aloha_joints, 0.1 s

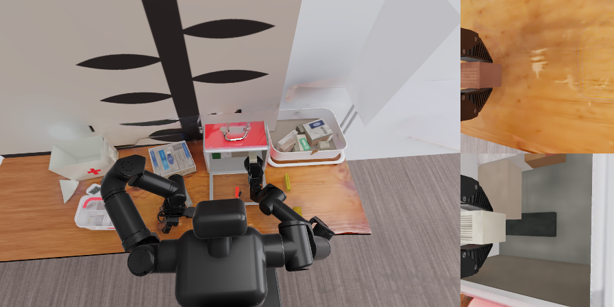R joints -9 -35 40 -103 -43 9 -43, 558 -179 83, 93 -2 -37, -2 -100 0, 43. L joints 71 150 34 -126 98 67 21, 231 303 30, -2 43 -90, -100 -3 0, 34. Camera -146 -41 1357, 51 -1 -86, -6 -100 -2
[1.238, 2.622, 0.593, -2.199, 1.712, 1.176, 0.372, 0.31, -0.165, -0.605, 0.701, -1.797, -0.758, 0.150, -0.742, 0.40]

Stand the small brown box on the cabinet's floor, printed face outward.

[1.237, 2.622, 0.592, -2.199, 1.711, 1.174, 0.371, 0.26, -0.164, -0.598, 0.704, -1.782, -0.751, 0.139, -0.736, 0.52]
